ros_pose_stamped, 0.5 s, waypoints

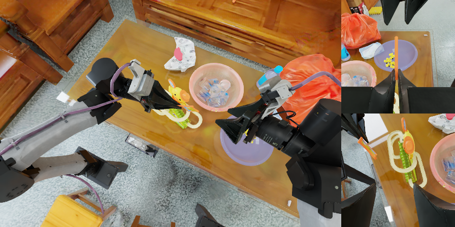R 337 -80 575, 29 89 -36, 89 -39 -24, 54. L 312 54 557, 16 -99 4, -98 -16 -10, 3. Camera 151 -3 986, 29 14 -95, 44 -90 0
right_pose: {position: {x: 0.3366, y: -0.0795, z: 0.5752}, orientation: {x: -0.725, y: -0.392, z: -0.413, w: 0.388}}
right_gripper: {position: 0.0542}
left_pose: {position: {x: 0.3125, y: 0.0544, z: 0.5567}, orientation: {x: 0.504, y: -0.474, z: 0.573, w: 0.440}}
left_gripper: {position: 0.0033}

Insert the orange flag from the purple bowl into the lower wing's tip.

right_pose: {position: {x: 0.3129, y: -0.0509, z: 0.5721}, orientation: {x: -0.449, y: -0.595, z: -0.494, w: 0.448}}
right_gripper: {position: 0.0344}
left_pose: {position: {x: 0.3004, y: 0.0618, z: 0.5552}, orientation: {x: 0.468, y: -0.509, z: 0.580, w: 0.431}}
left_gripper: {position: 0.0000}
